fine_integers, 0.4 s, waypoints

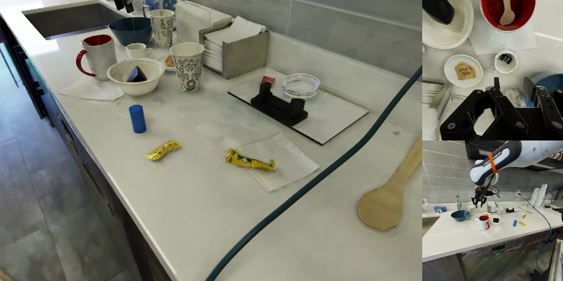R 702 250 176, 16 -1 -99, 16 99 2, 41. Camera 69 -422 387, 67 40 -63, 51 -86 -1
70228,24997,17563,2397,29700,57,4066

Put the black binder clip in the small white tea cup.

69759,24696,17416,2589,29597,-151,4037
